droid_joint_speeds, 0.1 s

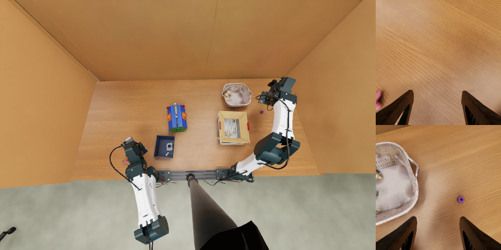R joints -25 107 98 -47 0 -5, 435 -455 206, 51 -24 -83, -36 -93 5, 49. L joints 21 28 20 -39 -11 -9, 174 353 103, 54 42 -73, 59 -81 -3, 51. Camera 19 35 896, 35 -1 -94, -2 -100 0

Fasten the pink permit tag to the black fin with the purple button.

[-0.20, 0.11, -0.13, 0.17, -0.10, -0.09, 0.46, -0.05, -0.01, -0.02, -0.07, -0.32, -0.36, 0.44]
